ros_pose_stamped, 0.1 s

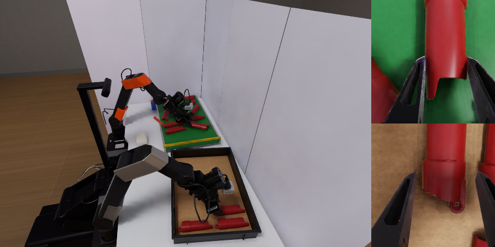R 448 -392 44, 55 -6 -83, -11 -99 0, 48. L 465 147 70, 68 -33 -65, -43 -90 1, 36. Camera 220 -787 781, 17 79 -59, 98 -22 0
right_pose: {position: {x: 0.4475, y: -0.3919, z: 0.0436}, orientation: {x: 0.956, y: -0.052, z: 0.289, w: 0.015}}
right_gripper: {position: 0.0483}
left_pose: {position: {x: 0.4650, y: 0.1467, z: 0.0700}, orientation: {x: 0.887, y: -0.200, z: 0.404, w: 0.095}}
left_gripper: {position: 0.0356}

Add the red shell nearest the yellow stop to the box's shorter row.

right_pose: {position: {x: 0.4355, y: -0.3745, z: 0.0760}, orientation: {x: 0.957, y: 0.001, z: 0.291, w: 0.009}}
right_gripper: {position: 0.0573}
left_pose: {position: {x: 0.4553, y: 0.1381, z: 0.0965}, orientation: {x: 0.877, y: -0.228, z: 0.410, w: 0.108}}
left_gripper: {position: 0.0000}
